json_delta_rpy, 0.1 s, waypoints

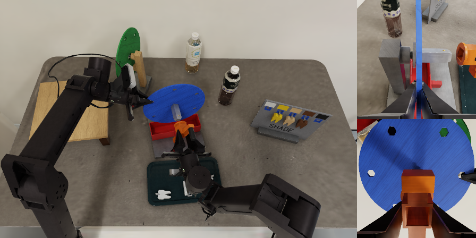R 345 -18 182, 98 22 0, -19 85 49, 29. L 433 92 232, 18 -80 -57, -97 -23 2, 5. Camera 1 3 873, 50 -1 -87, 0 -100 1

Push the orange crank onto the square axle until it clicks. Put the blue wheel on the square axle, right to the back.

{"right": {"position": {"x": -0.7, "y": -0.4, "z": -0.5}, "rotation": {"roll": 0.5, "pitch": 0.2, "yaw": -0.1}, "grip": 0.19}, "left": {"position": {"x": 1.9, "y": -0.8, "z": 0.4}, "rotation": {"roll": 0.1, "pitch": -0.6, "yaw": 0.3}, "grip": 0.00}}
